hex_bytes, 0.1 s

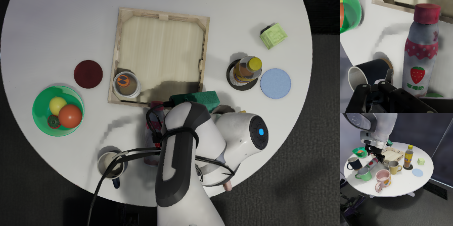R 0 964 -9, -54 84 -2, 83 54 13, 88. Camera 1078, 1 100 5, 100 -1 0

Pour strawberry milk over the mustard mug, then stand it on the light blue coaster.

8057FD80B7F07F880A000
